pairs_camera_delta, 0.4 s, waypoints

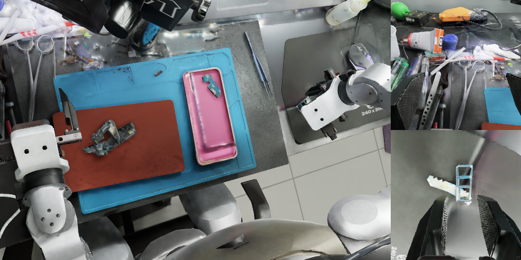R 237 -59 829, -32 7 94, -57 -81 -13, 27. L -228 -42 570, -29 -91 31, 93 -19 32, 82. Camera 702, 33 -6 -94

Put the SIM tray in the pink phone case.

R: position x=-3 y=+0 z=+7 rotation rx=+0.0 ry=+0.0 rz=-0.3 grip=+1 | L: position x=+0 y=+0 z=+0
